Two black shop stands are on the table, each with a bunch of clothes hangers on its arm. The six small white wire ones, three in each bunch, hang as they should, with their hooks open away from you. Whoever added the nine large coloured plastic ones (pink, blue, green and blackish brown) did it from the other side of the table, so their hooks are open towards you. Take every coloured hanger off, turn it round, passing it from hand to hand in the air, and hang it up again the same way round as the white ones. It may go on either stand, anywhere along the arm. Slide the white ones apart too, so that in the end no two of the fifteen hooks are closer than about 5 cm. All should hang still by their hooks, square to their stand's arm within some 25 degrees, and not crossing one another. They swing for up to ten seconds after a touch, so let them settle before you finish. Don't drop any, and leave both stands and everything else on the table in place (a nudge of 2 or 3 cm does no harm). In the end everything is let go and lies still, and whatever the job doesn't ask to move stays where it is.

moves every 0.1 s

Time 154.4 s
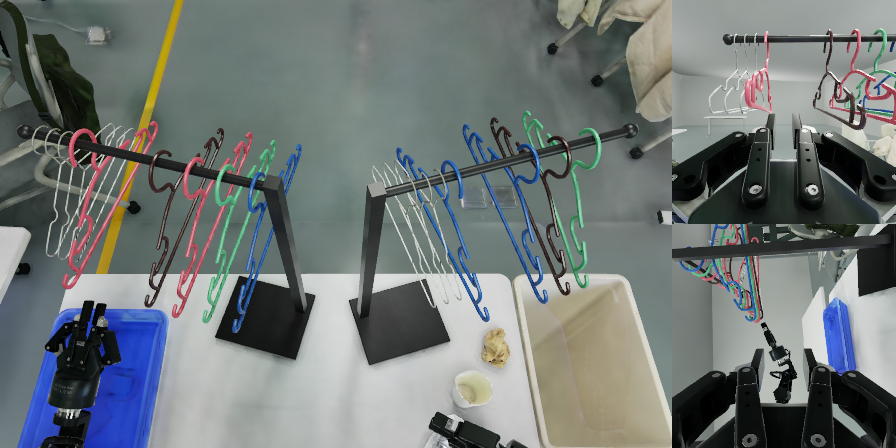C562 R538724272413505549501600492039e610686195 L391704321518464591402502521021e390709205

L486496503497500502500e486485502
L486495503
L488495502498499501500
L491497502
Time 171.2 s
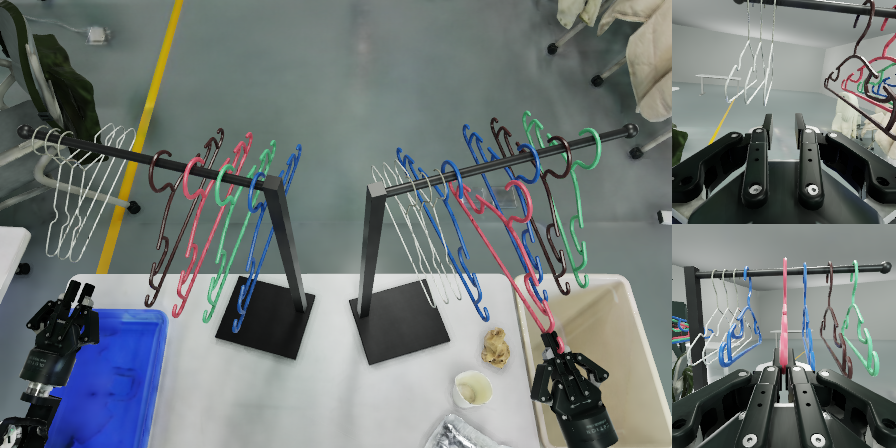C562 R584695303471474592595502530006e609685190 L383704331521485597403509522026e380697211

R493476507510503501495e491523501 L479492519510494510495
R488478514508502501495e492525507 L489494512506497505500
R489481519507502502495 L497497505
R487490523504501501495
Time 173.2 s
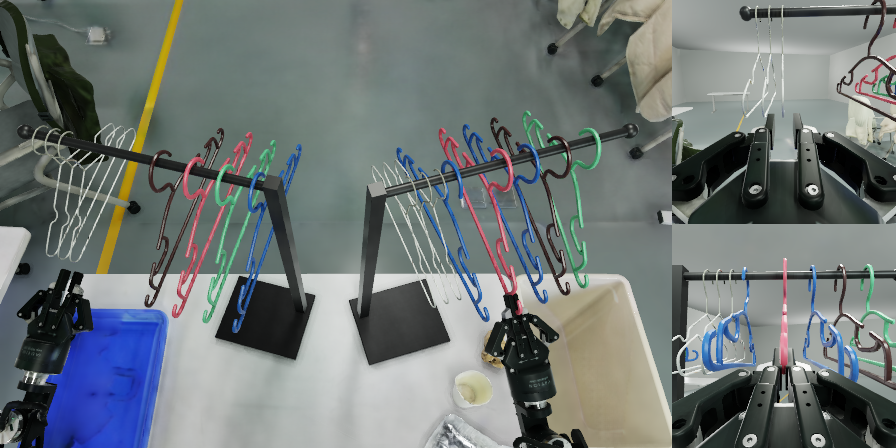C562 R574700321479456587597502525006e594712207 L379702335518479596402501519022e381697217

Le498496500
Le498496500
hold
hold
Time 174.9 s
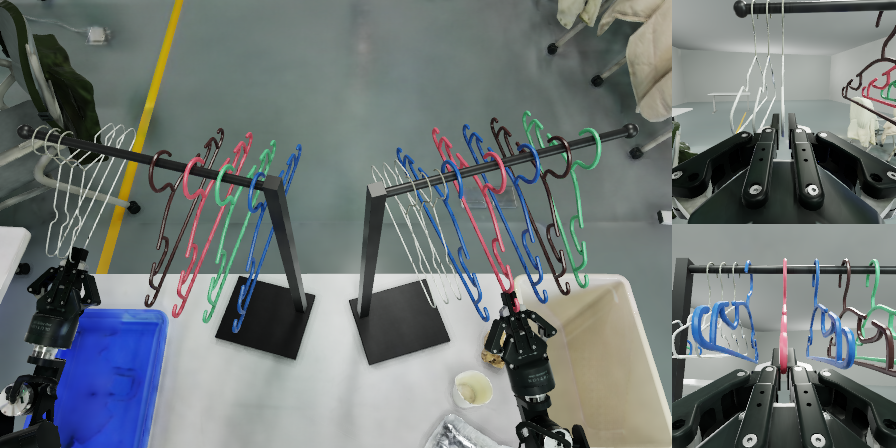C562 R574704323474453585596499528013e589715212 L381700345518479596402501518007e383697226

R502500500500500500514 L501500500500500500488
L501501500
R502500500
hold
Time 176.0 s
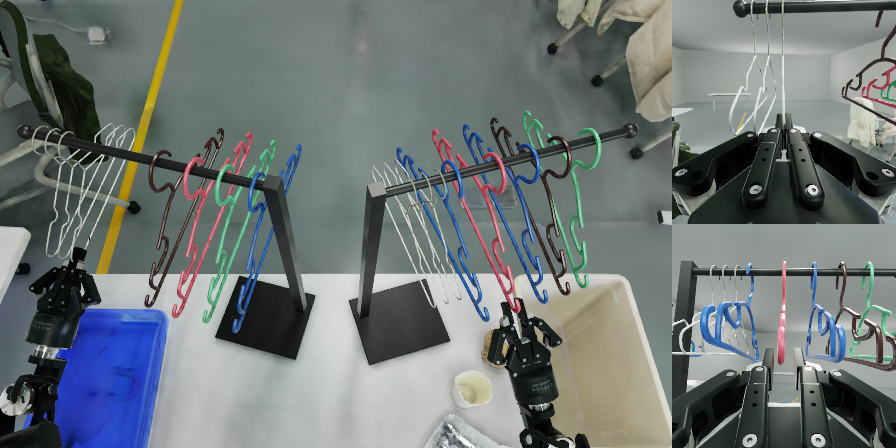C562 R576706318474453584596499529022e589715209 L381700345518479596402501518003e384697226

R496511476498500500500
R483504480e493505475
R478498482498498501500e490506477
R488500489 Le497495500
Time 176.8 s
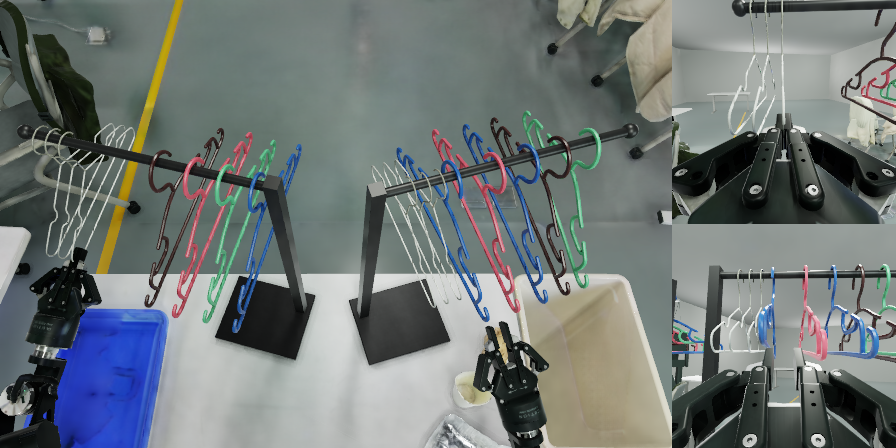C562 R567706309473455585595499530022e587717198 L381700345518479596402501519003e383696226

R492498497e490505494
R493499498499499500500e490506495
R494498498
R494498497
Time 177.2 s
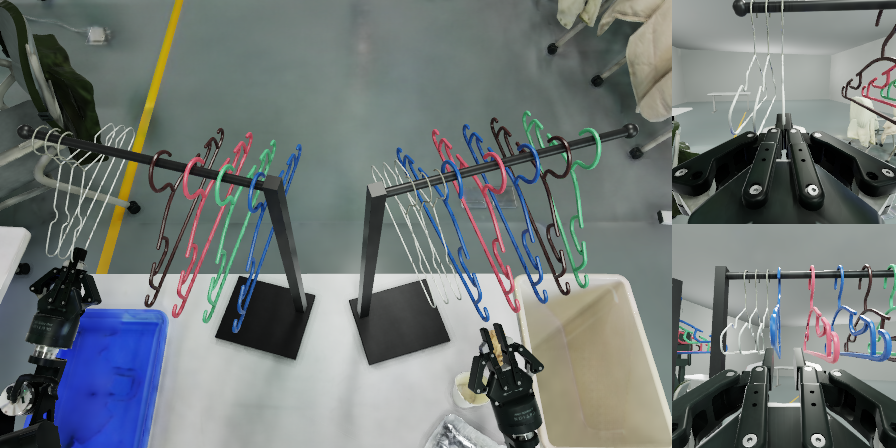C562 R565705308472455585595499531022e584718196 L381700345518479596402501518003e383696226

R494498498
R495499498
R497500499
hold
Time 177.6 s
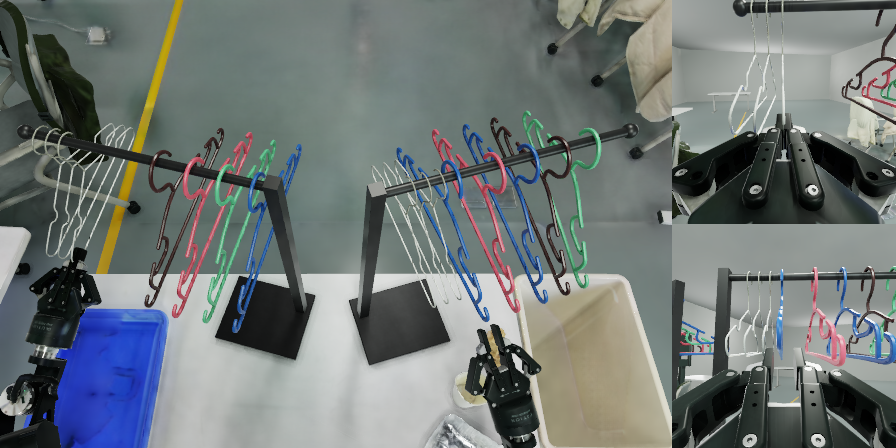C562 R563705307472455585595499531022e583719195 L381700345518479596402501518003e383696226

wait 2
R497499504 L504496499
R495497507 L507492498500501500497
R493492514 L514494496500503500497
R491488520 L517496494500504500497
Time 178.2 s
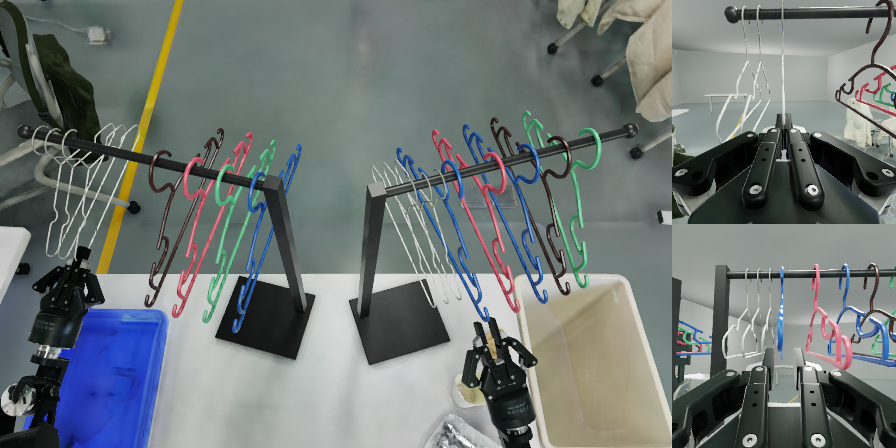C562 R562703311472456585595499531022e583719198 L385698344520479596402501521003e382695225

R491487521 L521499493499505501497
R492488520 L521501493499504501497
R495493512500499501478 L517504495499503501497
R498496504500499501478 L513505496500503500497
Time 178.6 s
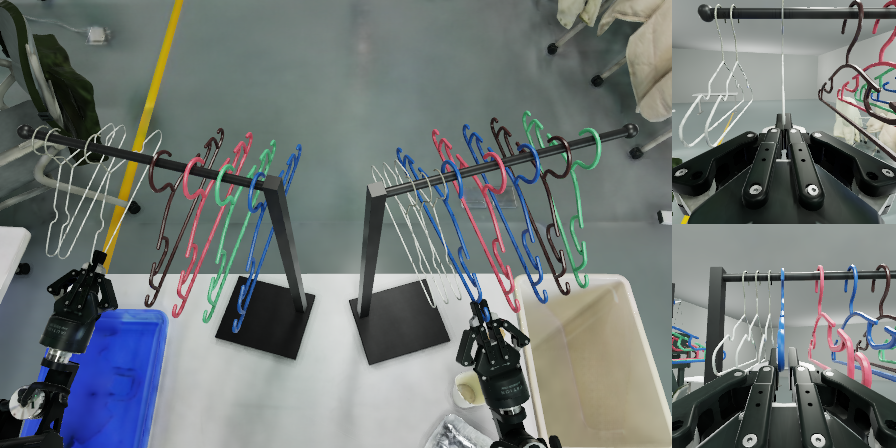C562 R559700317472455585595500531009e582720204 L393698342525479595403501526003e381695223

R499500500500500500489 L506505498
R499500500500500500495 L503506499
R499500500500500500495 L501506499
R499500500500499500495 L501505499
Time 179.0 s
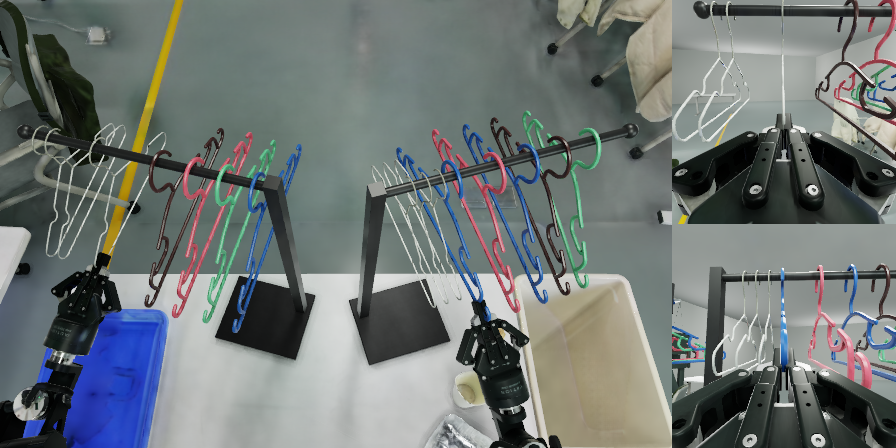C562 R559700318472456585595500531006e582720204 L394699342526479594404501527003e382696223

L501504500499500500519
L501503500499500500519
L501502500500500501515
hold
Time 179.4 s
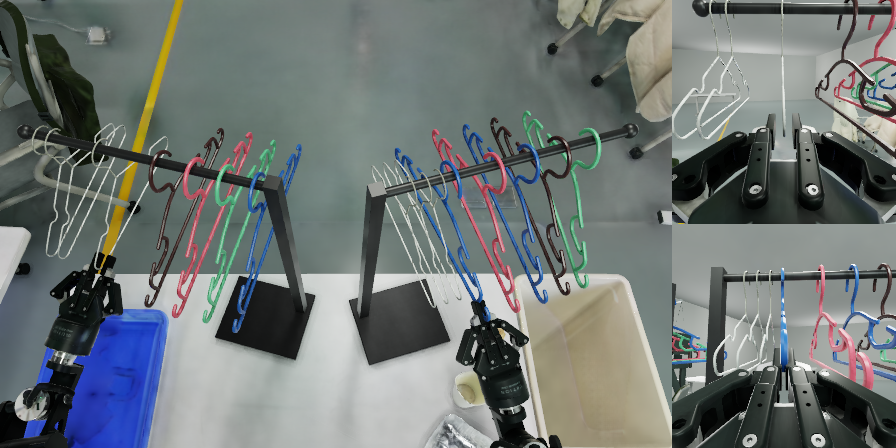C562 R559700318471456585595500532006e582720204 L394700342526479594404500527020e382696223

hold
hold
hold
hold
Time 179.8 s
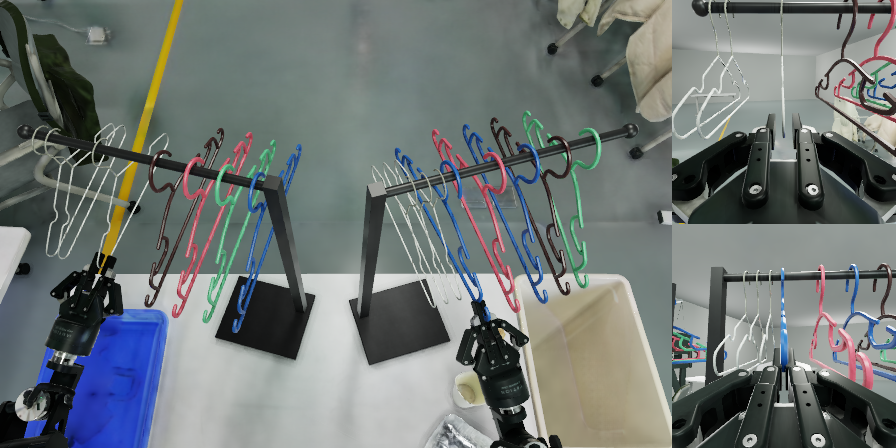C562 R559700318471456585595500532006e582720204 L394700342526479594404500527021e382696222

hold
L498501495
L497502491
L494504480
L492506471
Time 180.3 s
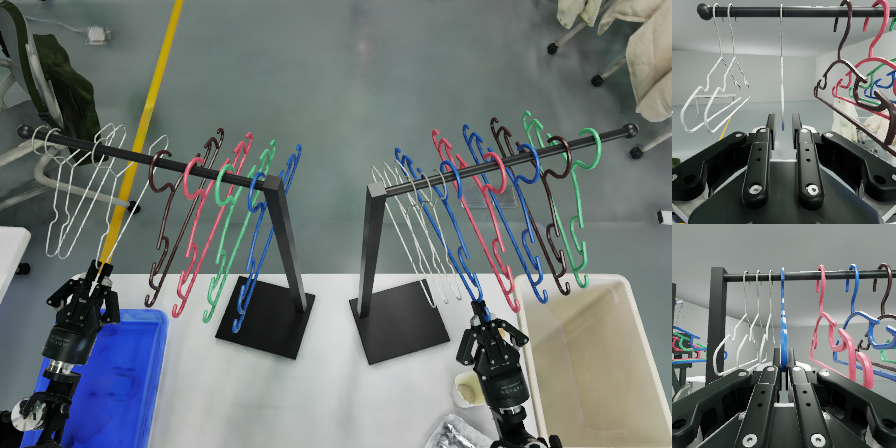C562 R559700318471456585595500532006e582720204 L393700336526478594404500527021e380695219

L479506482496498501500
L471504497493497501500
L470498504494496502500
L481497503497497501500
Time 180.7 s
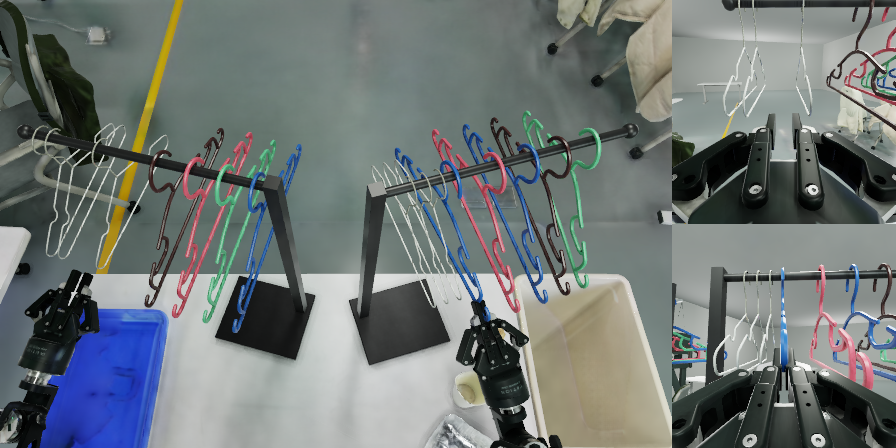C562 R559700318471456585595500532006e582720204 L383702334522486596403501523021e378691216

L485496503498498501500
L486498503497499501500e496490503
L486497503498499501500
L489496502498499501500
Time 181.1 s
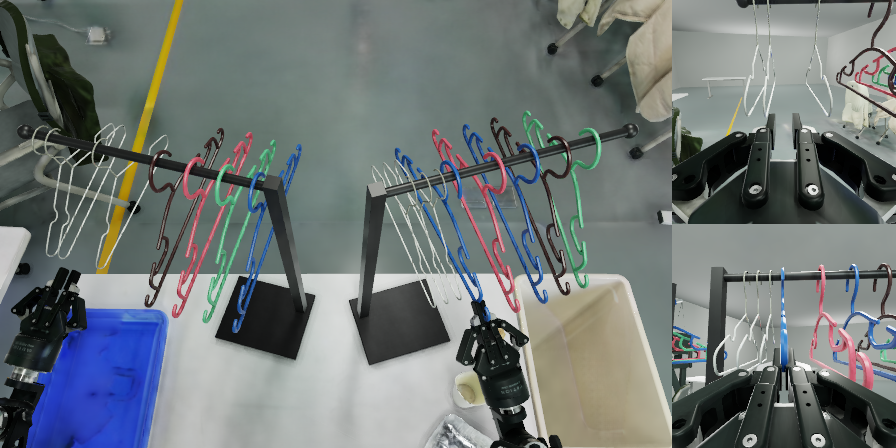C562 R559700318471456585595500532006e582720204 L378702335521490597402501521021e377689217

L492497502
L493498501499499500500
L493498501
L493498501499499500500
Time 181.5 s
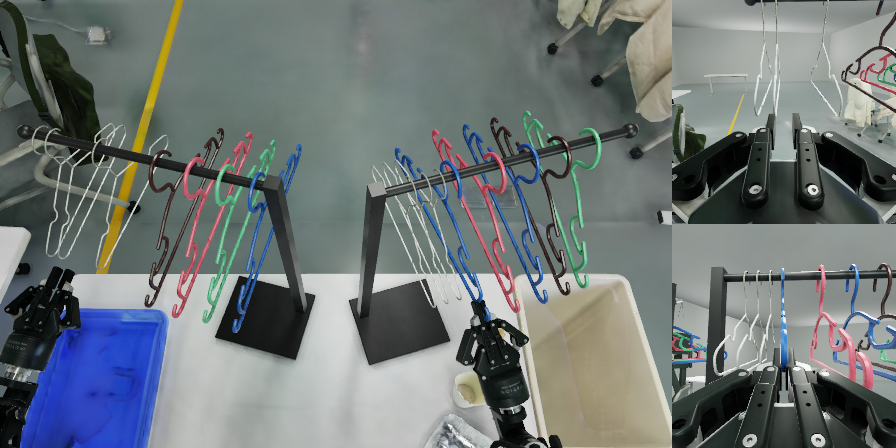C562 R559700318471456585595500532006e582720204 L375702336520492598402501520021e377688217

L494498502
L495498502499499500500
L497498501
L499498500
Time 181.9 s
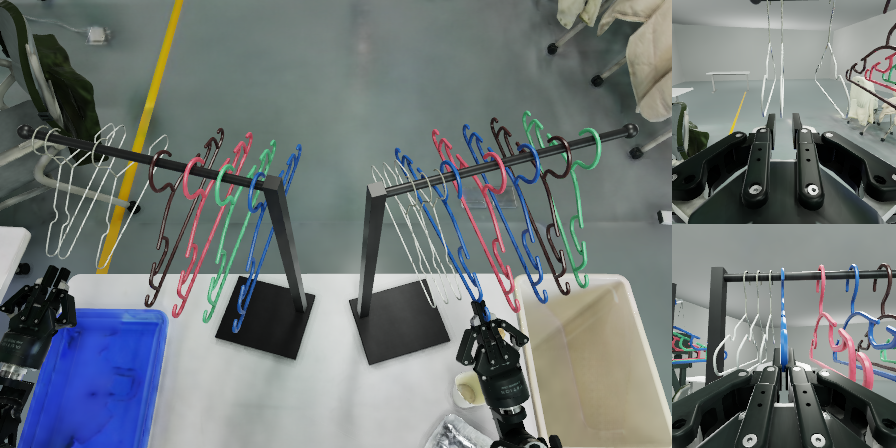C562 R559700318471456585595500532006e582720204 L373702336519493598402501519021e377687218

hold
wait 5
L500500505
L501501509501501500500
L504500514
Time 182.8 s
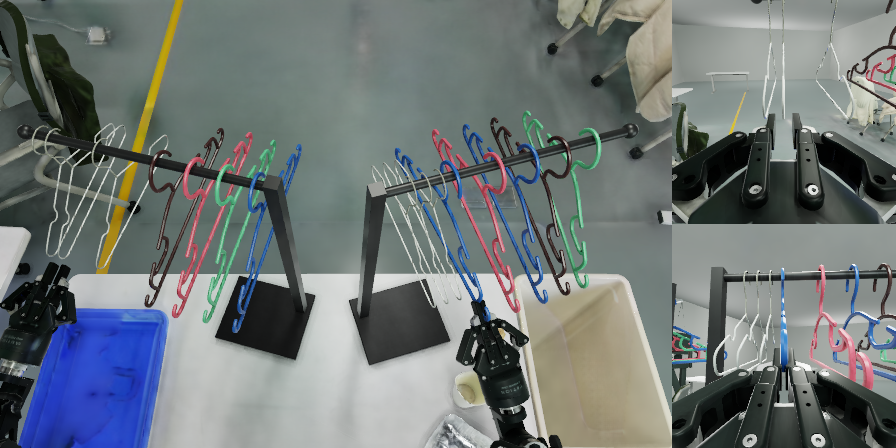C562 R559700318471456585595500532006e582720204 L373702338519493598402501519021e377688220

L505499516
L506497515
L505498510
L503499508
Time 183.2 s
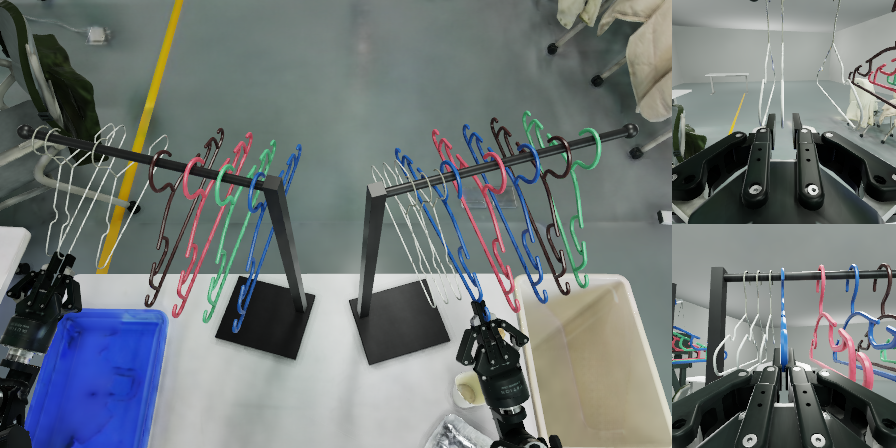C562 R559700318471456585595500532006e582720204 L374701343519492598402501519021e379690224

L503500507
L503499507
L503499507
L503500507
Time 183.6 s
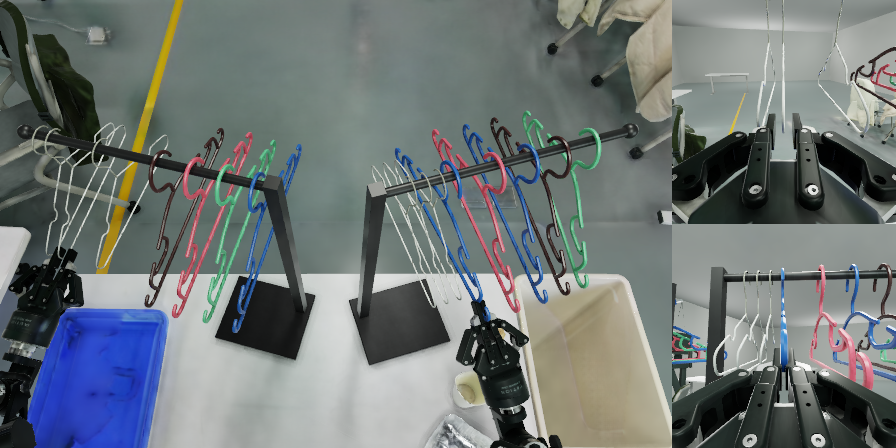C562 R559700318471456585595500532006e582720204 L375701346519492598402501519021e380690227

L504500507
L503500505
L502499502500500500479
L502500501500500500479
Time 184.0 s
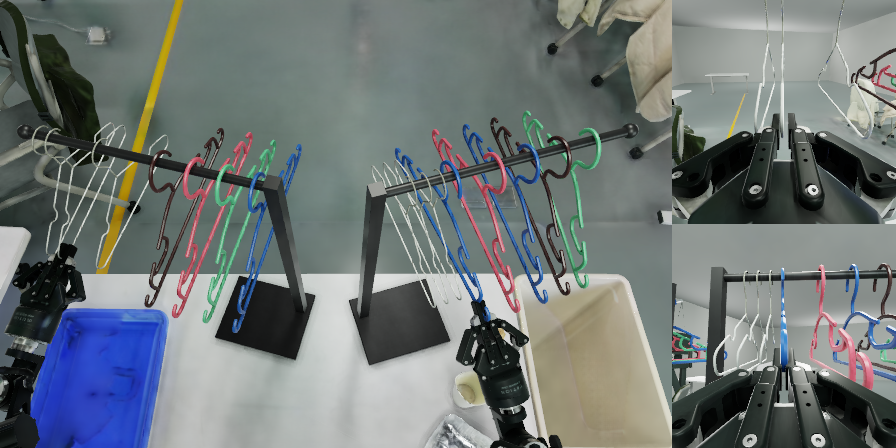C562 R559700318471456585595500532006e582720204 L375701347519492598402501519007e380690228

L501501500500501500489
hold
hold
hold
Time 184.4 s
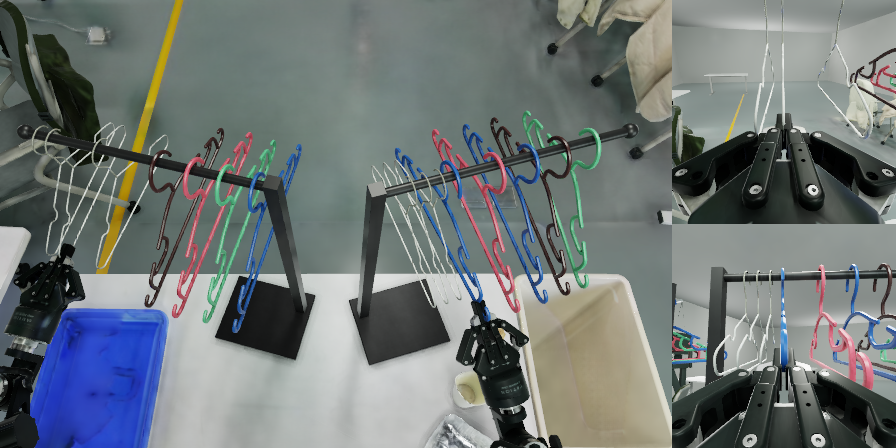C562 R559700318471456585595500532006e582720204 L375701347520492598402501520003e380690228

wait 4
L502497500
L503493499
L508492497499502501497
L511491495500504501497
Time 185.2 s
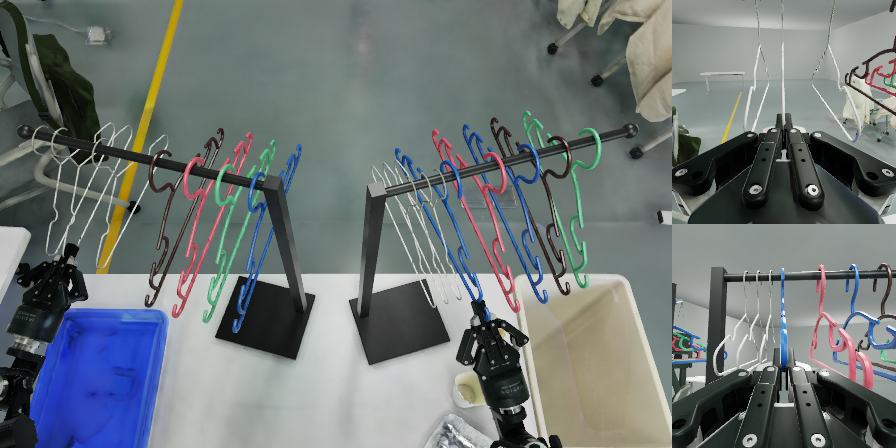C562 R559700318471456585595500532006e582720204 L378700347521493597402501521003e380689227

L510495495500504501497
L507499496
R502497498499501500495 L503502498
R503494497498501500495 L500503499
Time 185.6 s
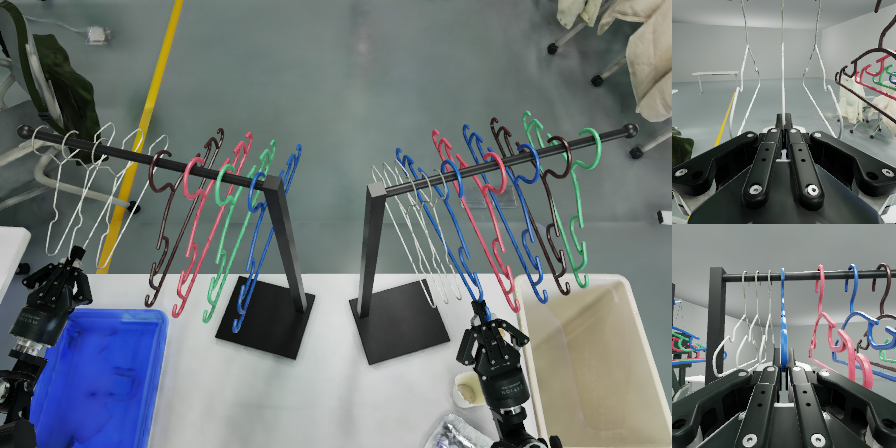C562 R559699317472456585595500531006e583720203 L381700345525493597403500525003e379689226

R505486495496500499495 L499502500
R506479493494500498495 L500502500
R503474495494500497495 L500501500500501500519
R500474498494500498495 L500501500500501500519
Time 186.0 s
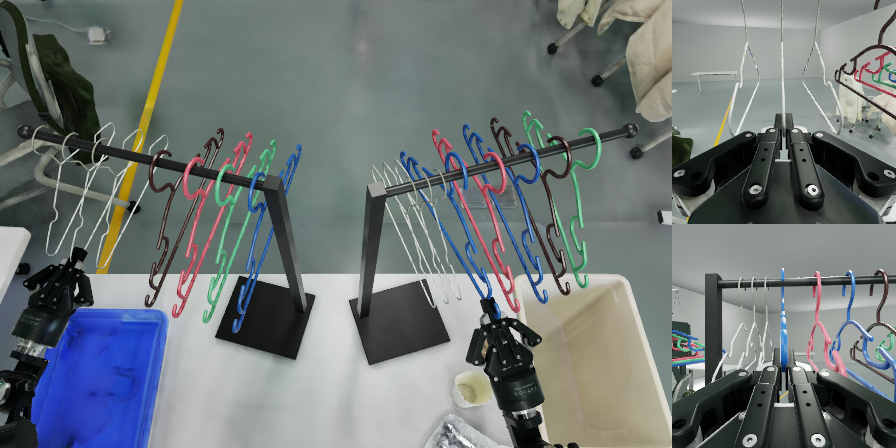C562 R561691316471465589595502531006e588716200 L381701345526494596403500526012e379689226

R497474504494500498495 L499499501500500500515
R496474509494500497495 L500498501
R495478513494500497495 L498498495
R494483515494500498495 L497499490
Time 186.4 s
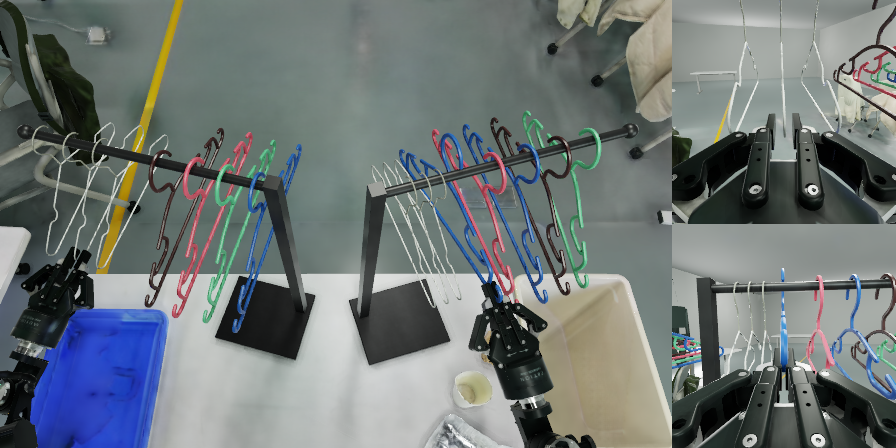C562 R560684320471476593595502530006e593713204 L381701344526494596403500526020e379689225

R495494511494499498495 L493501478500499499500
R497501507494499498495 L492502468e488483472
R499503503496500498495 L493504476e491485481
R500505497497500499495 L507505482494501496500
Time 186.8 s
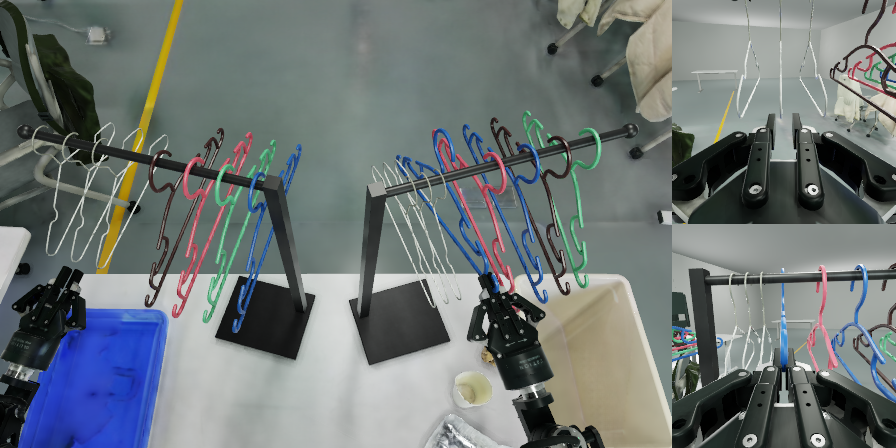C562 R559684323470483594595503531006e595711207 L380702335526494596403503526020e376684217

R502511493495500499495 L522503482491503489500
R503510494495500499495 L519505484492503492500
R505510491496500499495 L517507482492503492500
R506512486496500500495 L522506478490504489500
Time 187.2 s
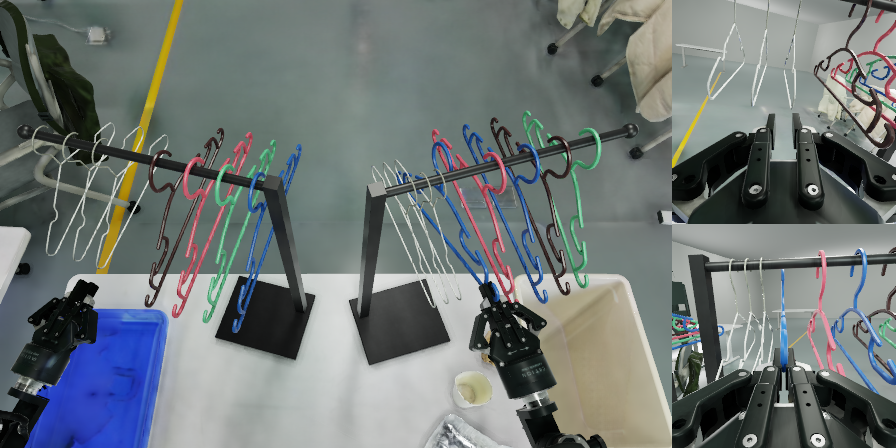C562 R560688319469489595595504531006e596709203 L389703328530501595407520529020e374679211

R505510488497500500495 L517506482492503493500
R507511484496500501495 L516507482492503493505
R510514477495500502495 L521507479490504488505
R507512482496500501495 L516506484492504492500
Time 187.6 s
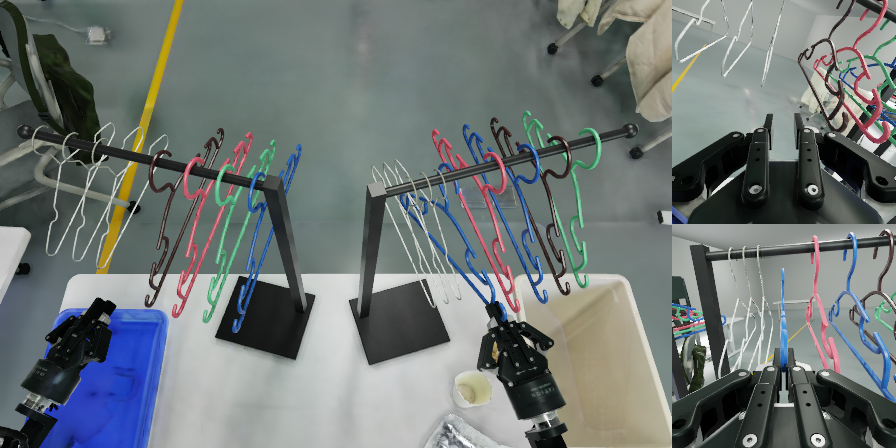C562 R563693313469494595595507531006e597707194 L397706321536508593412536531025e373673207

R509513481494499502495 L513506485493503494500
R512514475491499504495 L517504483492504491500
R512516476491500503495 L518506483492504491500
R512517475489499505495 L518507482492504491500e500494492
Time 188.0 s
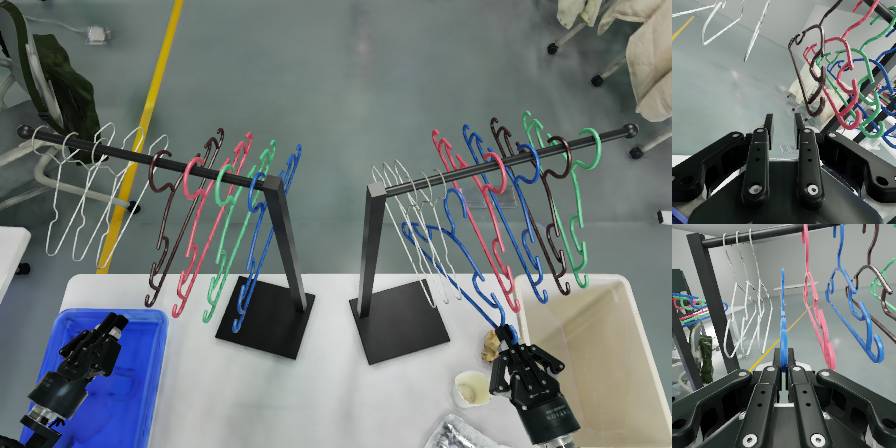C562 R567698304468502595594516531006e598702184 L404708315542513590419549531025e373668205

R515517472486498508495 L521507479491505489500e501495491
R512514478489499506495 L515508483492504491500
R510514479489499506495 L517508482492504491505
R511514476486497510495 L523507478490505488505
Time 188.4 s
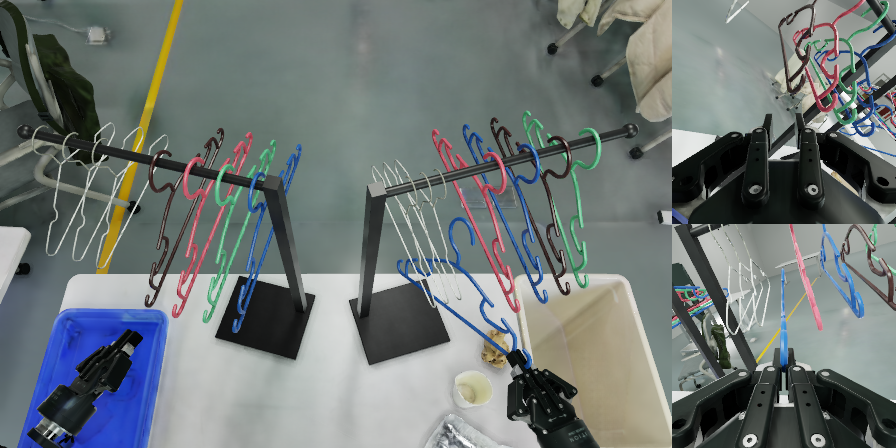C562 R571703294464514592590533530006e598695176 L412710307550516585429564529028e373667202

R509511484491498506495 L516506484493504492500
R506511488491499506495 L515506485493504492500e501504492
R502512485488497510495 L521507480491505488500e501506490
R497513485487495512495 L526510474488506485500
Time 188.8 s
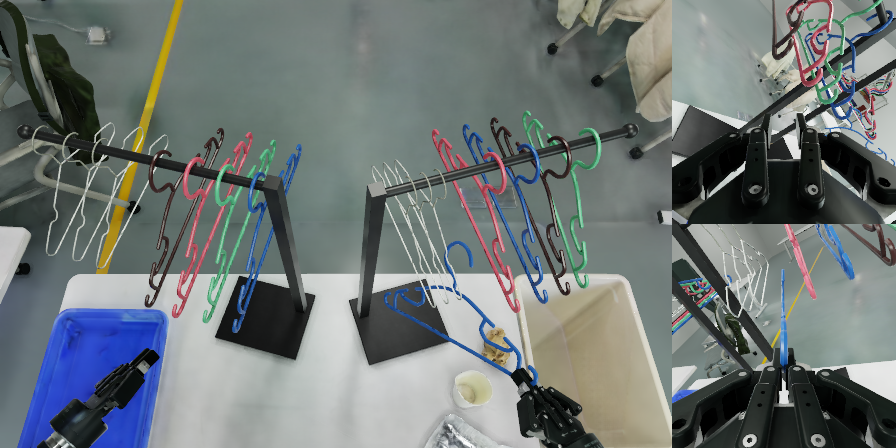C562 R572707288458523588583549527006e598690172 L420713299558518579442577525029e373667200

R492513489487495513495 L525509475488506485500
R487512493488494514495 L526508475489506486505e502511489
R483512495489493514495 L526508475489506486505e503517486
R481510497490493514495e514488514 L525509475489506485500
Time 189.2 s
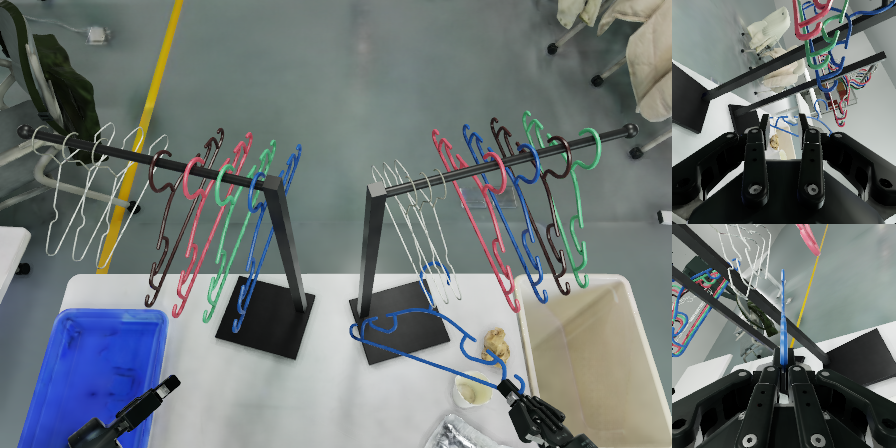C562 R566712285445527579568569524006e601688175 L431717289569518570461591516034e374671196

R480510499490493514495e516486517 L525508476489506485500
R479512499489493513495 L526506477490506486500
R479510500490493514495 L526505477490506486500e507522486
R478509501490493514495e512496524 L526505477490506485500e508525485
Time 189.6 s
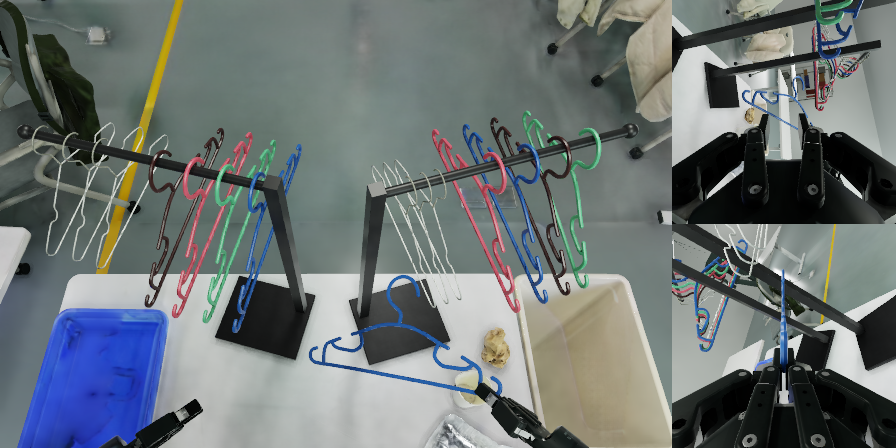C562 R557716284432525569549586517006e606686182 L441721278579513560481598503034e375677193

R477508502490492514495e512495527 L525507476489505485500
R477509502491492513495 L523505478490505487505
R477508504491492514495 L521503481492505488505
R476507505491493515495e503511527 L512501490496502492500
